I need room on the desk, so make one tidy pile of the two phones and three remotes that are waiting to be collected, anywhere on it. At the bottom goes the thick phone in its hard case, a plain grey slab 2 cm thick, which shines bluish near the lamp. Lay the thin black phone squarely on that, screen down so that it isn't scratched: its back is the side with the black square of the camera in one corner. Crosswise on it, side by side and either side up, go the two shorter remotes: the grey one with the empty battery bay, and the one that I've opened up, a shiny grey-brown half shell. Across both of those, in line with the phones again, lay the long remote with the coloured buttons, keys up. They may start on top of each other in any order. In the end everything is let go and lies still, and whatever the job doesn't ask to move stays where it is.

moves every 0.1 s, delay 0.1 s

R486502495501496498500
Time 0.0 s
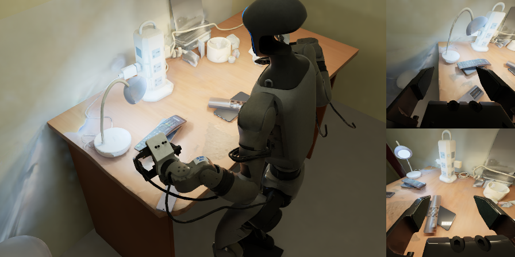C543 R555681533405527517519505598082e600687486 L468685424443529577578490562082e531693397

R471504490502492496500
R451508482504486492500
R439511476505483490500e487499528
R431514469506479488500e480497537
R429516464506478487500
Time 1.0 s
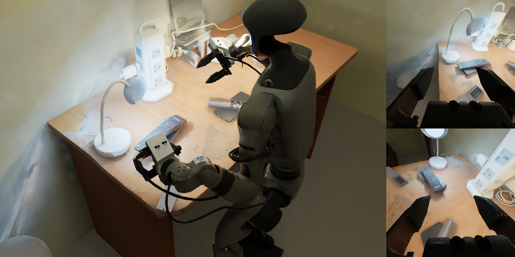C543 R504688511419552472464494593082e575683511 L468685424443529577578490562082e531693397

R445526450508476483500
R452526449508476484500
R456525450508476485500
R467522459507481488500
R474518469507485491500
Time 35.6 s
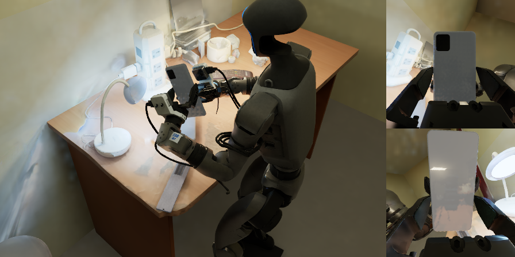C543 R495678470439462430422547542078e569690502 L493669475525464590577451459081e520697418

hold
hold
hold
hold
L500501500499500500481
L500500500500500500481
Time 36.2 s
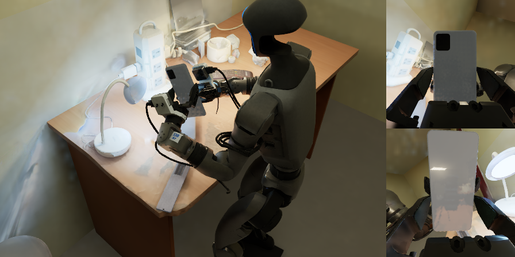C543 R495678470439463430422547542078e569690502 L493669476525464590577451459079e520697419

L500500500500500500486
L500500500500500500486
L500500500500500500486
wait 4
R500500500500500500514
R500500500500500500505
hold
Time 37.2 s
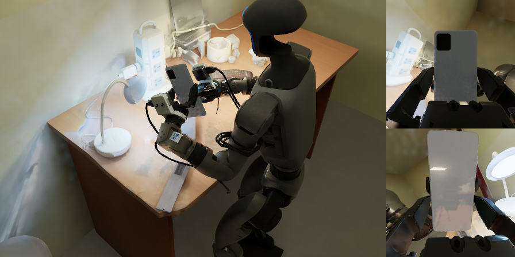C543 R495677470440462430422547542079e569690502 L493670476525465590577451460077e520697419

R501503499
R501503499
R501503499
R506505510
R510506521502501498500
R514512539507505494500
R515516550512509490500
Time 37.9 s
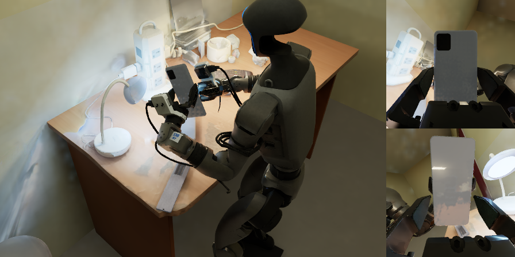C543 R498679475438465430424548543081e572689504 L493670476525465590577451460077e520697418

R514522559519513486500 L503506501494502502490
R512526564524516483500 L506512503487503503490
R510530567527519481500 L514525515476505507490
R509532568529521479500e519478514 L519535526468505510490
R508535569531522478500e514481511 L518542532463505514490
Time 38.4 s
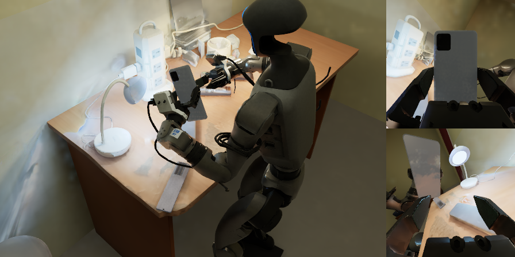C543 R505691500420505440449546572081e583679514 L496675478530483594579449465077e517695417

R508536571532522478500 L514546532462504516490
R509536570531521478500 L504548529462502518490
R509536568530521478500 L496549527462501519490
R508531560527519481500 L483548523462499521490
R508530552524517483500 L474548520462497523490
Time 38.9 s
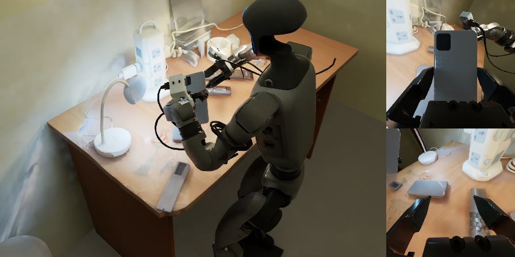C543 R509705525417549473482523596081e586672518 L502690491535535587589458482077e508690422

R507527540517513488500 L464544516465495524490
R506525531513509491500 L458539514468494524490
R505516519507505495500 L458530510474495520490
R503506513505503498500 L460523507480495518490
R502500509503502499500 L468518503486495513490
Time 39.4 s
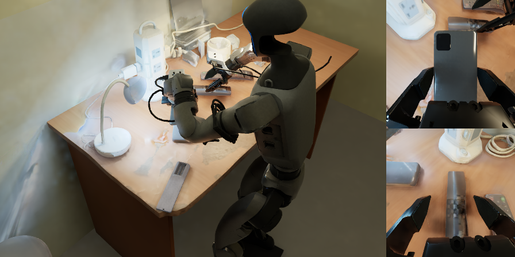C543 R512716538426567498500503600081e583673519 L490708501512581557599488497078e499677438

R501499508 L473514502491496510490
R501499507 L481506501496497507490
R502498508 L486499500498497505490
R501498507 L490495501500498504490
R501498505 L491494501500498504490
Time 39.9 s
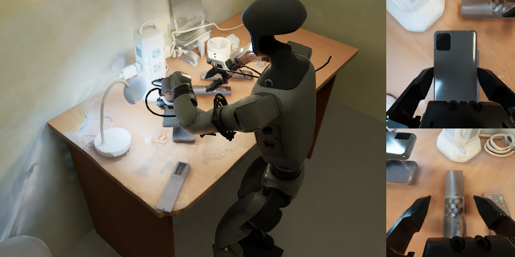C543 R513717539426568499500501600081e583672519 L485714501504588548600496500078e499673443

R500498504 L491494501501498504490
R500499502 L491494501501498504490
L493494501501499503490
L495495501
L498497501
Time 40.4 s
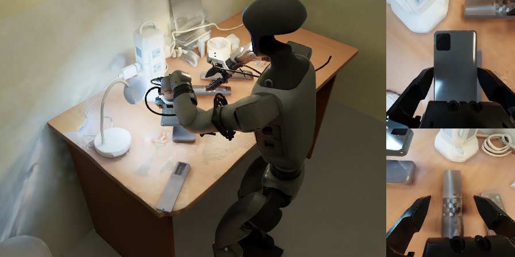C543 R513716540427568500501501600081e583672519 L483713502501588548600499501078e499673443

hold
hold
hold
L504502497
L508504496
L513506493
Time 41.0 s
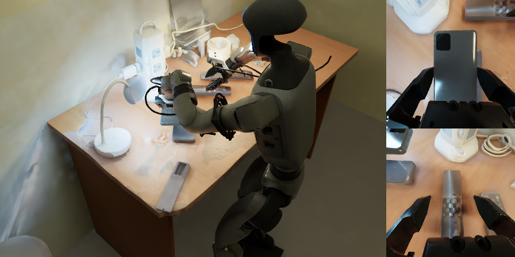C543 R513716541426568501501500600081e583672519 L483713502500588548600499501078e499674442

L516508492
L518509491
L519510492
L515514493
L511518495
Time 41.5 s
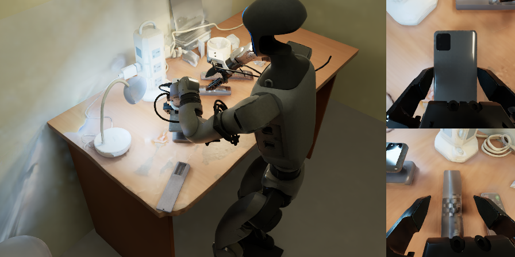C543 R513716541426568501501500600081e583672519 L490717497500588548600499501078e502680439

L507516498
L504512501
L503508502
L503508501
L503506499499500499514
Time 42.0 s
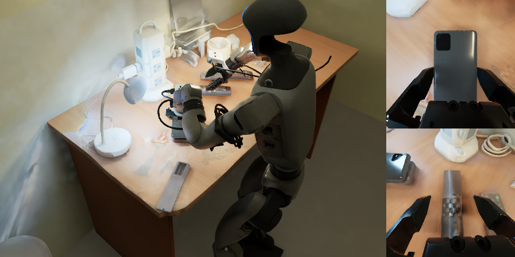C543 R513716541426568501501500600081e583672519 L491721496499587549600500502078e504683437

L503505500499500499506
L503504499
L503504499
L503504499
L502504498
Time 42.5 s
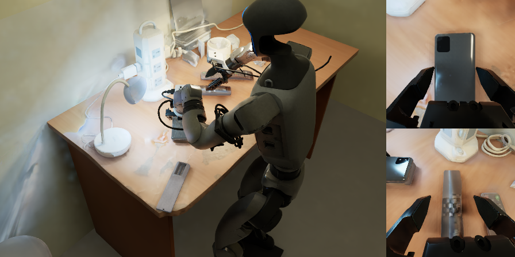C543 R513716541426568501501500600081e583672519 L491722497499587549600500502081e504683437

R499508500500500500490 L502492494
R497516500500500500490 L501479489498501499500
R497522499499500500494 L501474469496504500500
R498523498 L501476453494506499500
R499518498 L503484439492508499500
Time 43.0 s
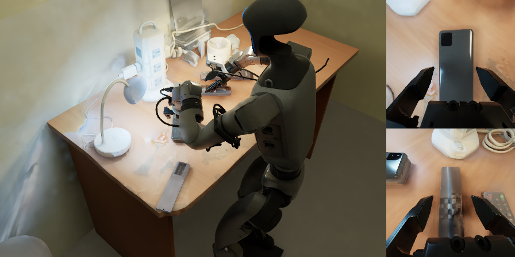C543 R512721541426567502503500600072e582674518 L489716490498589546600502501081e501680432

R499514497 L506490433491509498500
R499509497 L508493432491510498500
R499506496 L507494433491511499500
R499504496500499500461 L504496433492510499500
R498502495500499500461 L504497436493510499500
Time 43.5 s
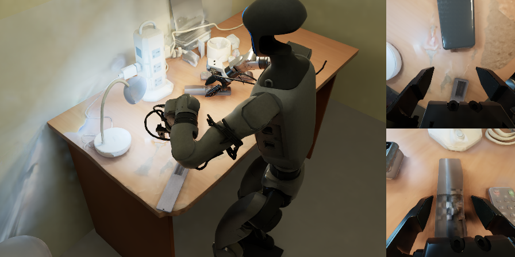C543 R513725542426568502503500600065e580677517 L487713458501595530599503490081e496671408

R499502496499499500475 L501497439494509500500
R499502495499499500487 L498496444494509501500
R499502495499499500487 L498497457497508500500
R499502496499499500487 L496498466498506501500
R500492493 L494502477500504502500
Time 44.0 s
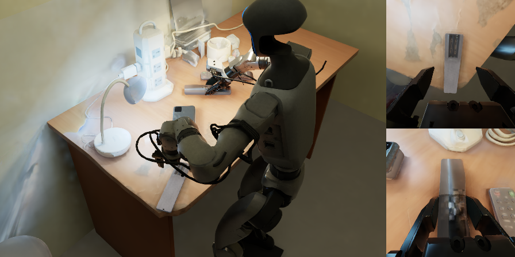C543 R512725542426567502502499600046e581676517 L487714430505598517597499478081e506657387

R501483492 L493505484500503502500
R504476481 L493503493
R504473473 L495501496
R501475456 L496499496
R497477447 L497499496e500494501
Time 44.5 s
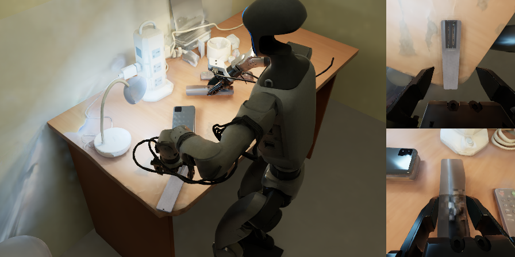C543 R514720533427569500501501600046e585676517 L487716425505598517596499473081e508652385

R487480442 L497499496
R480484441e479528483 L498500496
R472489450501501500490e464529481 L500501497
R469495457
R469499473503501498490
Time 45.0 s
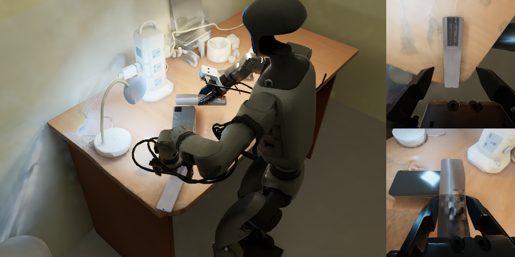C543 R503712509425566501502501600046e579683511 L486716424504599516597500474081e508651385

R471505476501500497490
R478510487501500497490
R483512491
R491509497
R495503497
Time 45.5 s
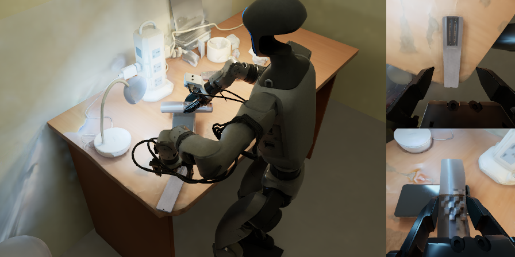C543 R492714501427568501502500600046e565687507 L486715424504599516597500474081e508651385

R498499499
R498498498
R498498498
R497498498
R498498499
R499499499
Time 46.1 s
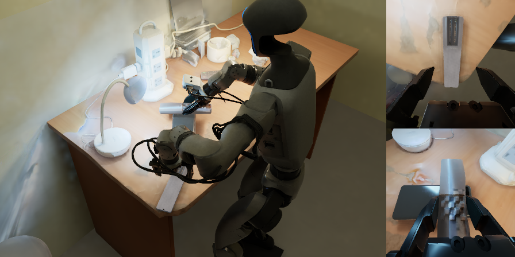C543 R492715501427568502502500600046e564687506 L486715424504599516597500474081e508651385

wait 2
R500502497500502500490
R501505494
R501509496
R502511499
R501511500
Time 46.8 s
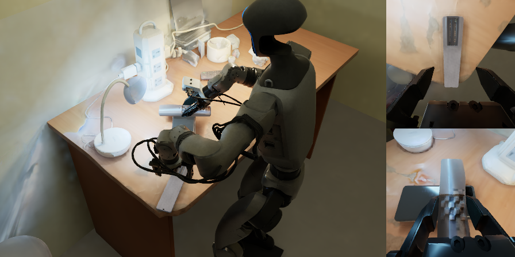C543 R491716499426567502503500600046e564688505 L486715424504599516597500474081e508651385

R502510500
R501507500500501499516
R502505500500501499516
R502503501500501499511
R502503501
